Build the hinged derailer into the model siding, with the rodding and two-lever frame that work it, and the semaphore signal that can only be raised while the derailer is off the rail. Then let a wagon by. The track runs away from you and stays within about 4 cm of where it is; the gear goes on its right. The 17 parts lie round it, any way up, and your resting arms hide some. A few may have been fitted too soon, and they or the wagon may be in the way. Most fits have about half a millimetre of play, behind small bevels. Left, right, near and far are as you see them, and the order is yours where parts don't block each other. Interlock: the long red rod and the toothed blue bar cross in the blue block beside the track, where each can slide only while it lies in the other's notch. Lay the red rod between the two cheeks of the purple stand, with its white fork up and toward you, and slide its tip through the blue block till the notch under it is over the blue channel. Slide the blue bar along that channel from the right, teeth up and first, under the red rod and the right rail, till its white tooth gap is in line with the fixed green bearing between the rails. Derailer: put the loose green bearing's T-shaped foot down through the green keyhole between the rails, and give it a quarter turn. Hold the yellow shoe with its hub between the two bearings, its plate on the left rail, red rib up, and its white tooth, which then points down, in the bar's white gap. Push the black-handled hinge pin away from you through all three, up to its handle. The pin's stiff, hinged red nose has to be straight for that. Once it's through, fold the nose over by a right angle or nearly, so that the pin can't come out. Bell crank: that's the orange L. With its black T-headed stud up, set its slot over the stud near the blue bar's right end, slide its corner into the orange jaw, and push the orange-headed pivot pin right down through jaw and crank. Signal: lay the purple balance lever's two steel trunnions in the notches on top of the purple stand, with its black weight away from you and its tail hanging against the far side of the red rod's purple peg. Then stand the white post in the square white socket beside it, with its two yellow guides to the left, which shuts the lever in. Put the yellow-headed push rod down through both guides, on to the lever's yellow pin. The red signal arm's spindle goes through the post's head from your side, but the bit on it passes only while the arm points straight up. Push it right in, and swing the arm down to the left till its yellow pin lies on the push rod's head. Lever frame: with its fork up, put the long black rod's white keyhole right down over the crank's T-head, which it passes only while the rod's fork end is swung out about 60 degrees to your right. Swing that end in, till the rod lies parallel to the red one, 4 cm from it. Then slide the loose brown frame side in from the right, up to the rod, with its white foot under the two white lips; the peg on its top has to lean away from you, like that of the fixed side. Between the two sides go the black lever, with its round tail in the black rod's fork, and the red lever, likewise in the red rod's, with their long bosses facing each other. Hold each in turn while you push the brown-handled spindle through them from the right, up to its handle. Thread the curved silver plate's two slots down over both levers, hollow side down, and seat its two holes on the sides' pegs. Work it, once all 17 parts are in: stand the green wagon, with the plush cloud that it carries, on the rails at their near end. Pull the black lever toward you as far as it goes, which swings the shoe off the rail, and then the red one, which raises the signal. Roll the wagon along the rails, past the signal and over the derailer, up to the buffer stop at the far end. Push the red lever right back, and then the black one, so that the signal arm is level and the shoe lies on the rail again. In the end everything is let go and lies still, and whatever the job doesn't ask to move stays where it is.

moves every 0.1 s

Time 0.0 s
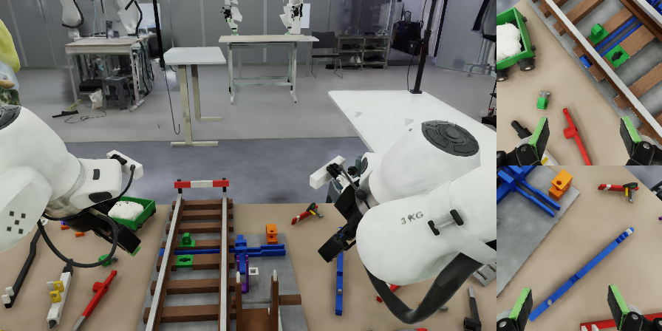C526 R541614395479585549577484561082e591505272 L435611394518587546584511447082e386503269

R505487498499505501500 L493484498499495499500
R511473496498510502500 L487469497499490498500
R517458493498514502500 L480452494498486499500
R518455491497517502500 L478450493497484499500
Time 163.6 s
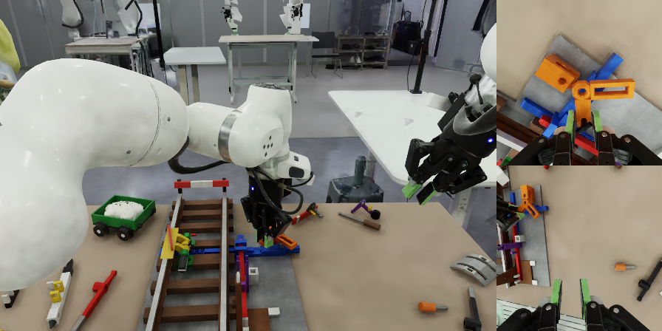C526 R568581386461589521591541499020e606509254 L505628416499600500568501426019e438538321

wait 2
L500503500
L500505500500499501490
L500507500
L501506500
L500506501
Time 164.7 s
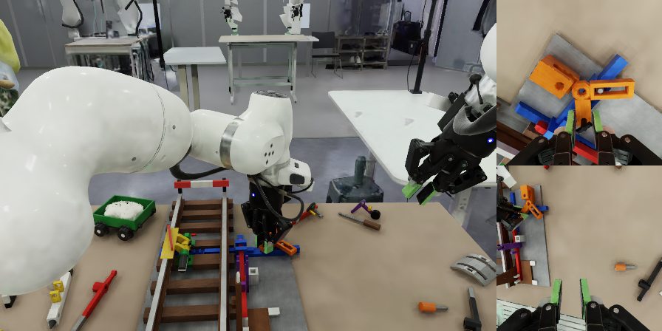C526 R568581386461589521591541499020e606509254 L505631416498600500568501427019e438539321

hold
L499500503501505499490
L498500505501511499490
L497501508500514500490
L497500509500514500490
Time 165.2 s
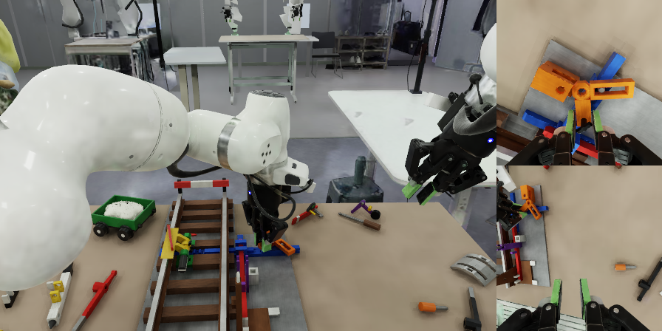C526 R568581386461589521591541499020e606509254 L505631418499600501556501417019e438539322

L498500509500510500490
L497500508500506500490
L498500506500503501490
L498500507
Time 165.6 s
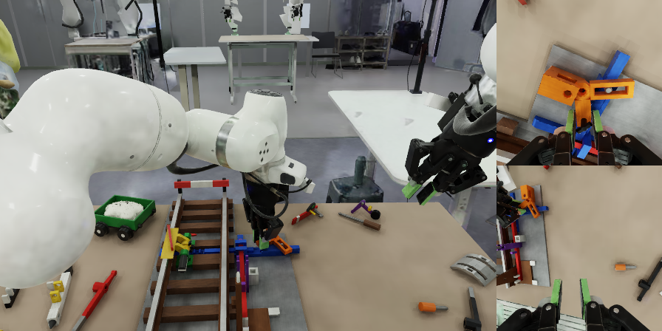C526 R568581386461589521591541499020e606509254 L504632421499600501549501413019e437541324

L497499507
L496499508
L496500507
L497500507
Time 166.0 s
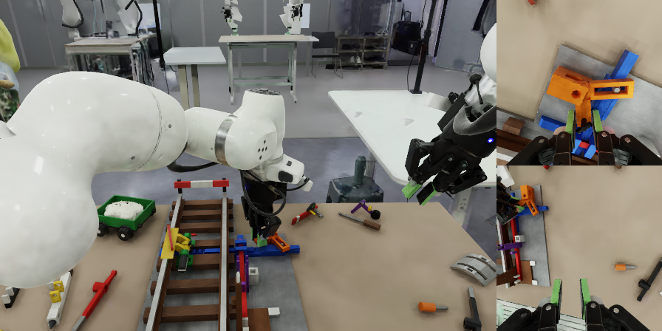C526 R568581386461589521591541499020e606509254 L502632423499600501549501413019e437542325

L498500506
L499500503
hold
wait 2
L501500500500501499490
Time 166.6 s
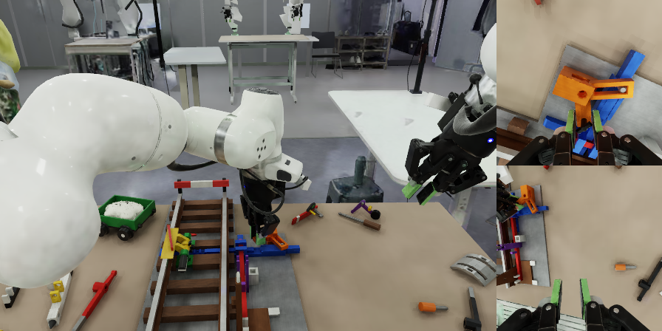C526 R568581386461589521591541499020e606509254 L502632424499600501549501413019e437542326

hold
hold
hold
hold
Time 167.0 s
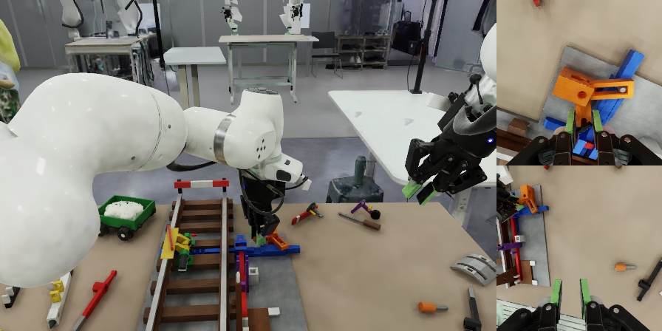C526 R568581386461589521591541499020e606509254 L502632424499600501548501412019e437542326

hold
L500500500500500500514
L500500500500500500512
L500500500500500500512
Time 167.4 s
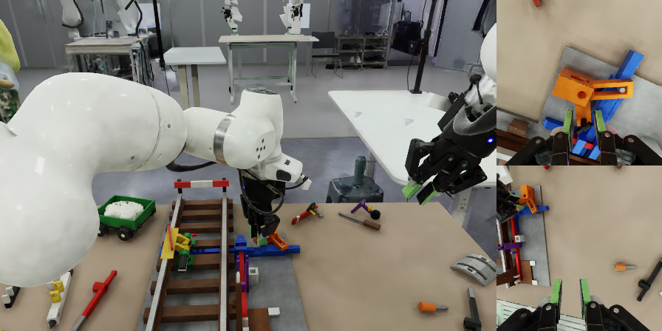C526 R568581386461589521591541499020e606509254 L502632424500600501548501412028e437542326

L499500500500500500506
hold
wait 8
L500492500
L500483500
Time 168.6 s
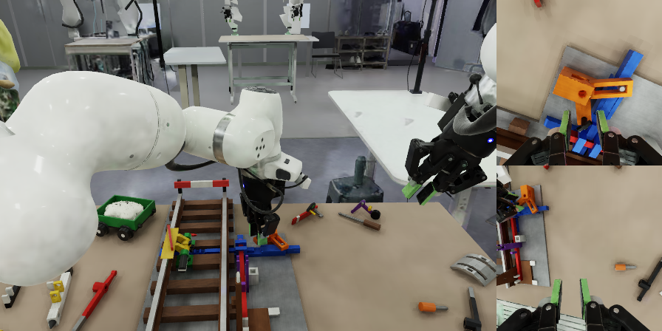C526 R568581386461589521591541499020e606509254 L502630424500600501548501412031e436542326

L500477499
L499477499
L499489500
L499497500
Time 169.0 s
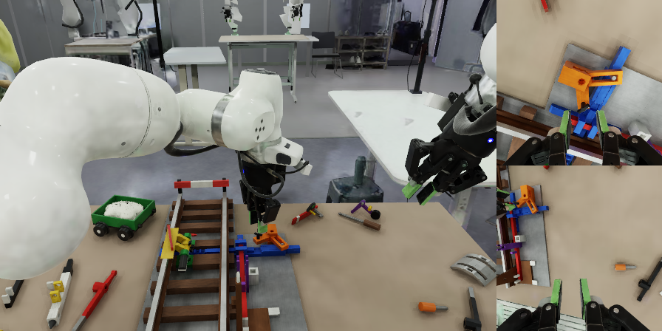C526 R568581386461589521591541499020e606509254 L502622424500600501548501412031e435540325

L499502500
hold
hold
hold
R500505499497504498511 L491492497501496499500
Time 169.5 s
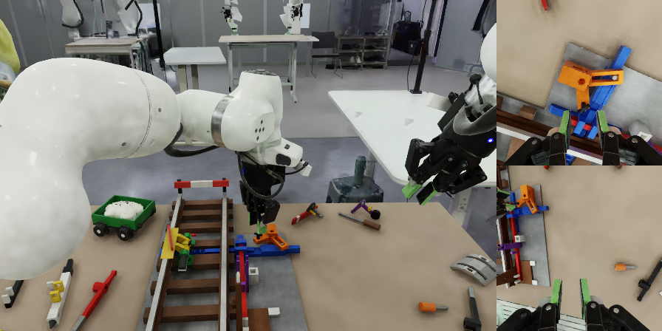C526 R568581386461590521591540497022e605509254 L502623424500600501549501413031e434538324

R501510498495508496511 L481484493501493498500
R502515497494512492508 L471481488501491496500
R502517497494514491500 L470486487501490496500
R503518497494515491500 L471492487502491496500
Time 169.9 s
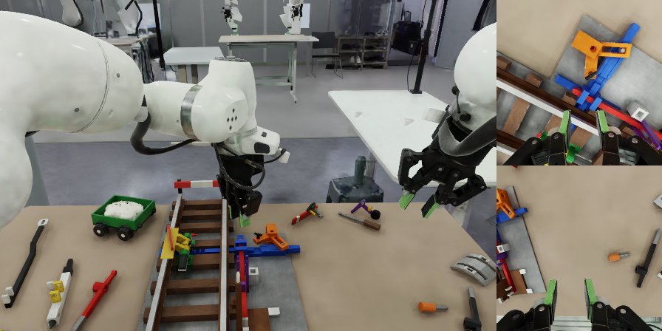C526 R569587385474595518593530478031e601508255 L491616420505600503561500420031e427526317

R503518498494515491500 L473490487502491496500
R504518497495516490500 L471487487501490496500
R502518496495516490500 L470487487501490496500
R503518497496516490500 L471489488501490496500
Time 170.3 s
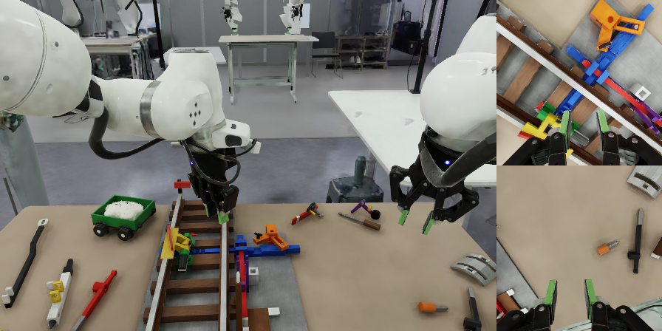C526 R570595383491599514588515454031e596506258 L479610415510599506572497430031e416516309

R504518498497516490500 L472489487501491495500
R503518498498516490500 L471487487501491495500
R502517497498515490500 L470487488501490495500
R503517497499515490500 L471488487500490496500
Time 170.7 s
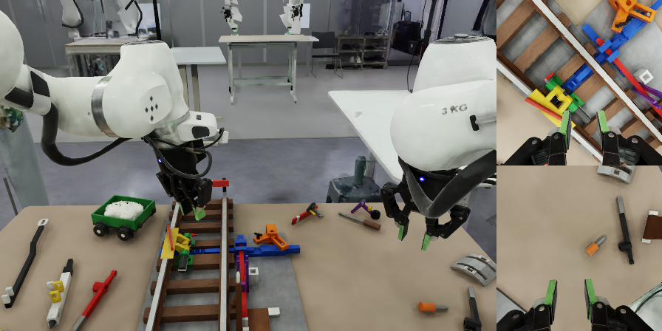C526 R571603382507599511576502435031e591506262 L467605410517598509581492441031e405509301

R504517497499516490500 L471489488500491496500
R503517497500516489500 L472488489500491496500
R503518497501516489500 L471488488500490495500
R503517498502515489500 L471487488500490495500
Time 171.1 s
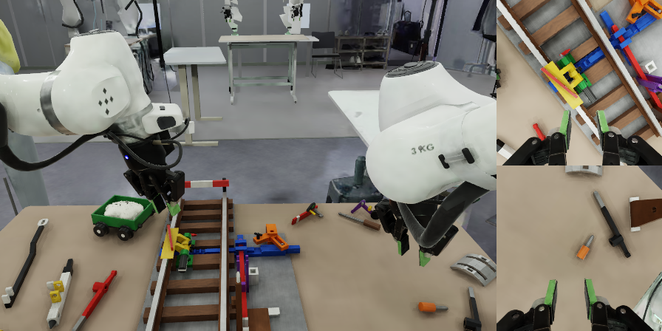C526 R572610380524597507557492418031e587505268 L455599405522597511587486454031e393505293

R504517497502515489500 L470488488500491495500
R504517497502515489500 L471488488500491495500
R502517498503515489500 L471488488499491495500
R502516499504515488500 L472488488499491495500
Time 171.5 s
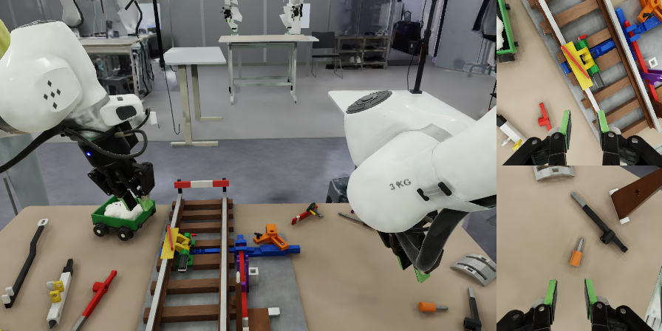C526 R574617379540591503536488407031e584505275 L442594401528595514592478466031e382503284

R503516498504514488500 L471487488499491495500
R502516498505514488500 L471487487499491495500
R503516499505514488500 L471488487498491495500
R502514499505511490500 L471488487498491495500
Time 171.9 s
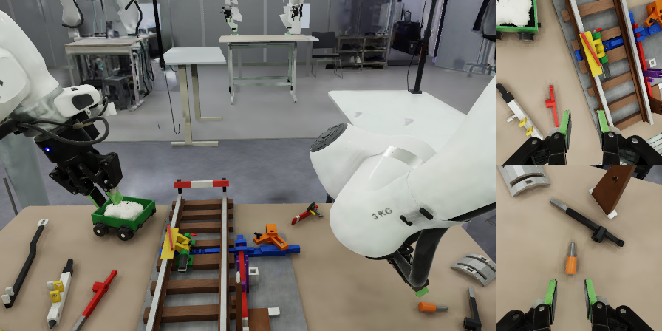C526 R574624377555583500514490401031e583506285 L430588396533593517593470480031e373504274

R502513499505509492500 L472488488498491495500
R502505500503505495500 L483493492499495497500
R500501500 L485494493499496498500
R500498501 L486494494499495498500
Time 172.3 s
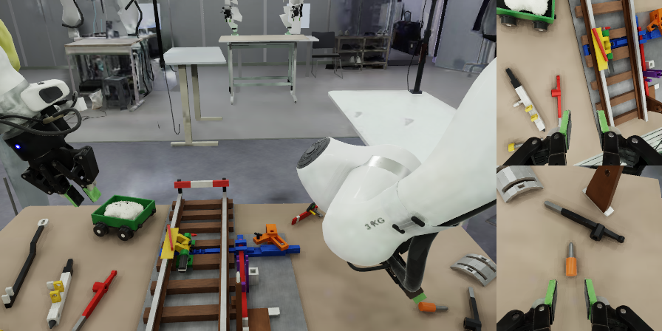C526 R575627378560580499507493401031e582506291 L423585393536591518593466489031e368506267

L482491493499495497500
L488494493499497498500
L492498496499498498500
L493498497499497498500
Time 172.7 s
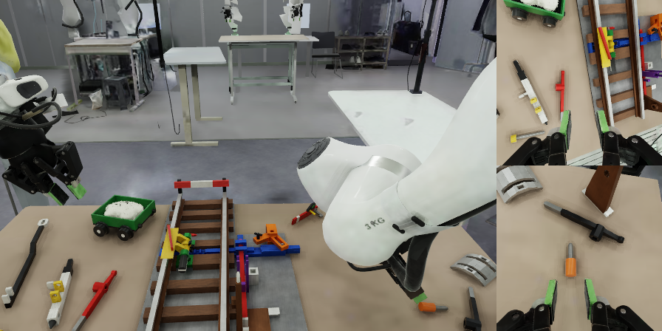C526 R575627377560580498507493401031e582506291 L418583391538590519592462494031e366507263

L491496497499497498500
L493496496
L494497497499498499500
L494497497
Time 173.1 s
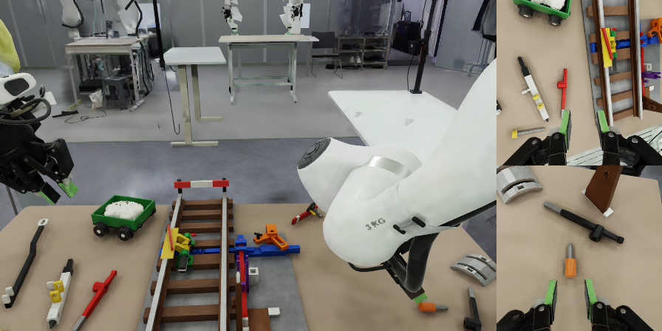C526 R575627377560580499507493401031e582506290 L415581390539590520592461497031e365508261

L493496496499498498500
L495498497
L497499499
hold
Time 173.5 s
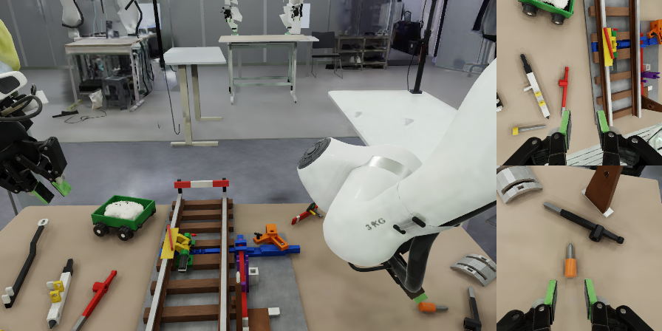C526 R575627377560580499507493401031e582507291 L413581389540589520591459499031e364508259

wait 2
R502505500502501496500
R505510500504501492500
R506516500505501490500
R506515501505502491500
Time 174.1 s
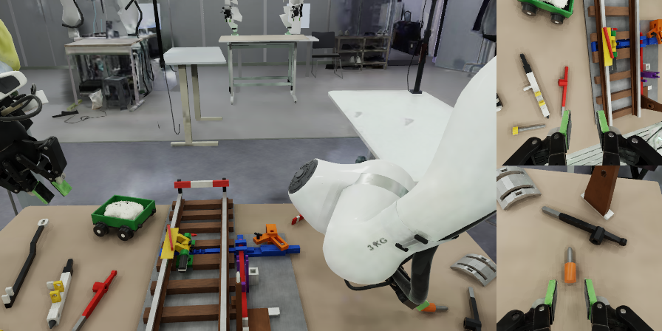C526 R577631377568573502505498400031e582508295 L413580389540589520591459499031e364508259

R504508501503501494500
R503505502
R505504502
R507506502
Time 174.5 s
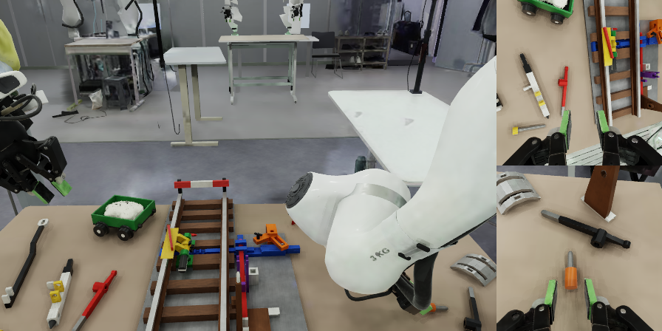C526 R579633377571571503505499400031e582508298 L413580389540589520591459499031e364508259

R506507501
R503504501
R503504501
R504505501
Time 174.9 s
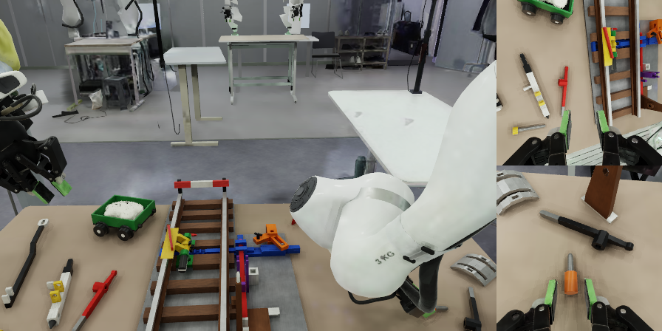C526 R581635377571571503505499400031e583509299 L413580389540589520591459499031e364508259

R505506501
R502503501
hold
R499500501500500500469
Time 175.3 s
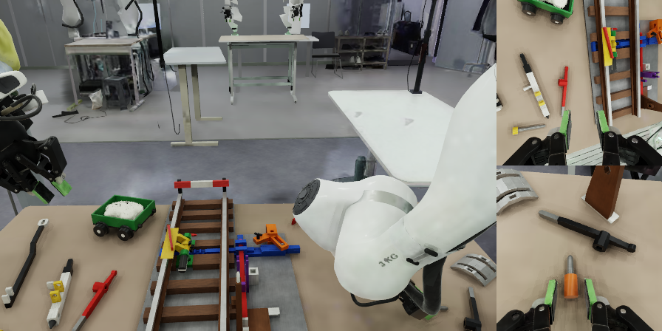C526 R582636377570571503505499400030e583509299 L413580389540589520591459499031e364508259

R500500501500500500469
R500500501500500500472
R500500501500500500481
R500500501500500500485
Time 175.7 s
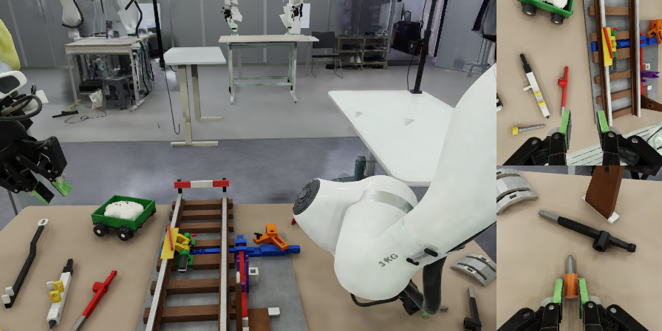C526 R582636377570571503505499400016e583509299 L413580389540589520591459499031e364508259

R500500501500500500485
R499488502500500500485
R497475503
R488474508497500506490
R479483512493498513490
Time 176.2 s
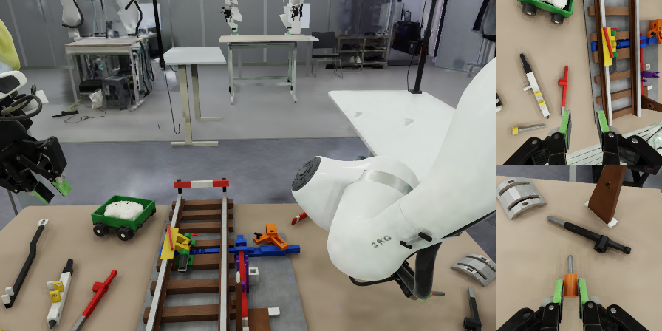C526 R578628380566575502507497400016e583507295 L413580389540589520591459499031e364508259

R475493519491498517490
R476495520491498516490
R472496519491497515490
R472495519492497515490
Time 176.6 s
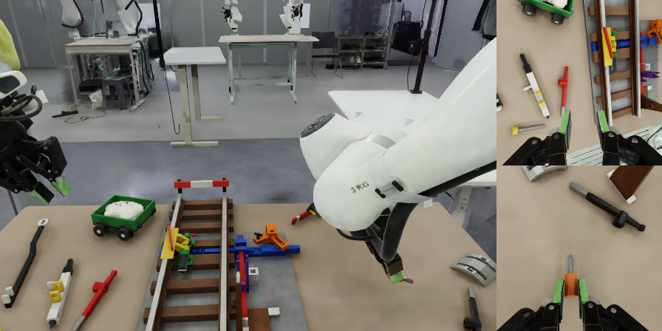C526 R567626388547588494513487402016e584508299 L413580389540589520591459499031e364508259

R473493520492497516490
R473494519492497516490
R473495519492497516490
R473494519493497516490
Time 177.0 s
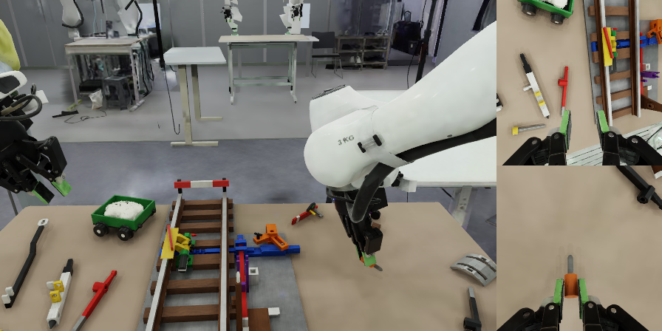C526 R556623397525596487522481404016e585511306 L413580389540589520591459499031e364508259

R473493519493497517490
R473493519493496517490
R472494519494496516490
R472493519494496516490
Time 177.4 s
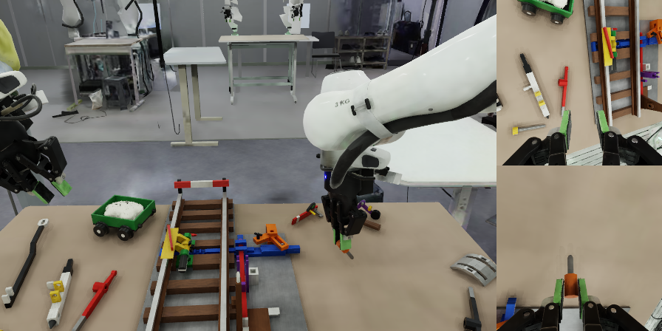C526 R544621405502598479532480408016e587515315 L413580389540589520591459499031e364508259

R471493518494496517490
R472492519494497517490
R473493520495497517490
R472492519495496517490
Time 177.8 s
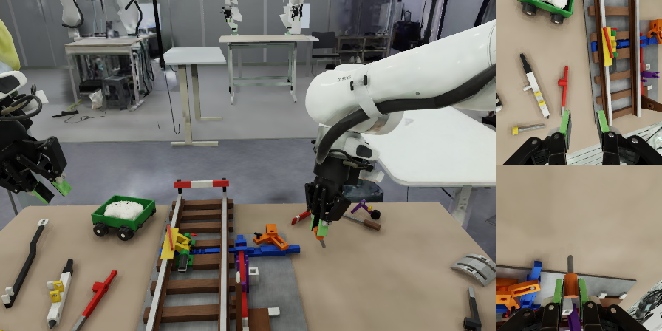C526 R533618413480594472542483411016e589522325 L413580389540589520591459499031e364508259

R472492519495496517490
R472492519495496517490
R472492520496497518490
R474492519497497517490
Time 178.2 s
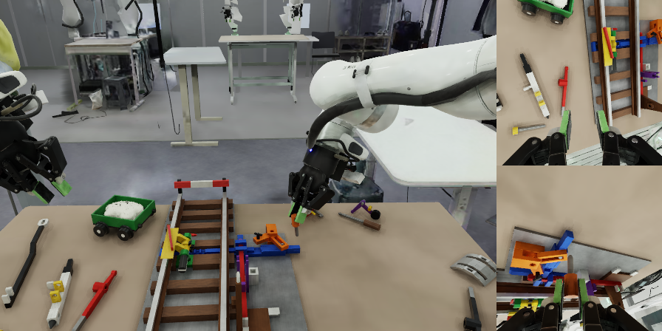C526 R521615421459584466550490414016e591531335 L413580389540589520591459499031e364508259

R485495511498498510490
R486496508498498508490
R484495508498498509490
R484496511498499510490
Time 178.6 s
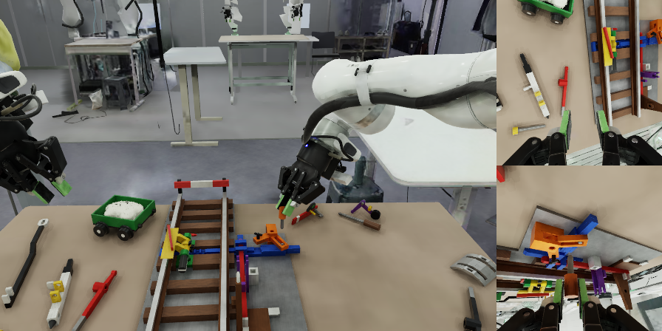C526 R515613426448577463553495416016e592538341 L413580389540589520591459499031e364508259

R490499509498499508490
R493497503499499504490
R495499501499499502490
R495504502499499502490
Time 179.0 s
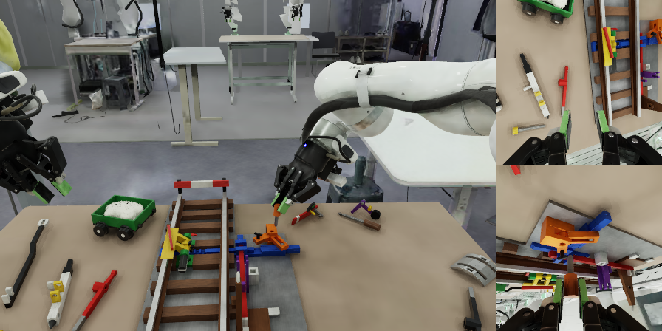C526 R513613428444574461555497416016e592542344 L413580389540589520591459499031e364508259

R495507503499500503490
R495506503499500503490
R495503502500500503490
R495503502499499503490
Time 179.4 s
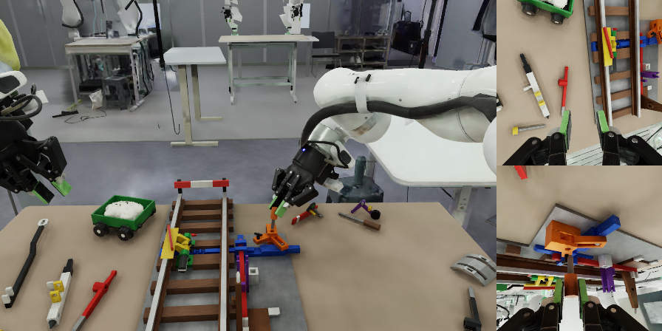C526 R511616429442571461555499416016e592545345 L413580389540589520591459499031e364508259

R496503502
R498501501
R499498499
R500498498
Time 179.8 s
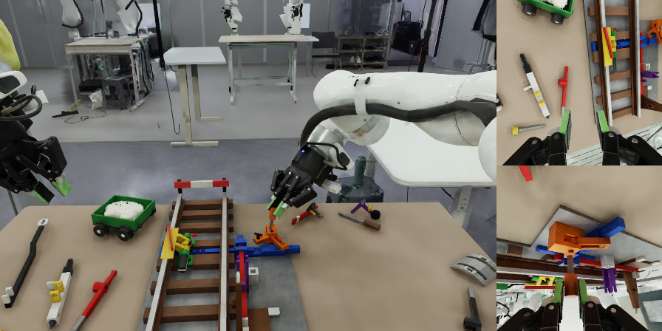C526 R511617429441570460555499417016e591546346 L413580389540589520591459499031e364508259

hold
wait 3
R499499499502500496490
R498499499505500492490
R497498498507500489490
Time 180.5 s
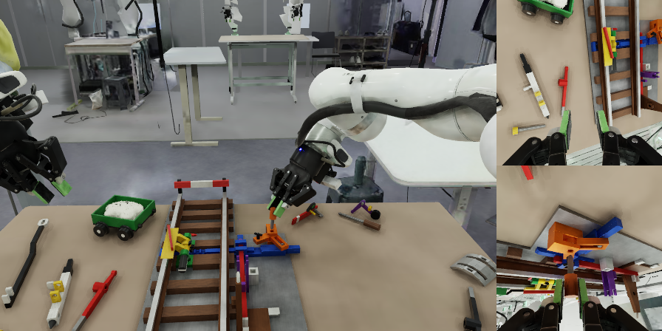C526 R510616429447576463555499417016e590544345 L413580389540589520591459499031e364508259

R497498498506500490490
R500501500503500495490
R502502501
R502503501
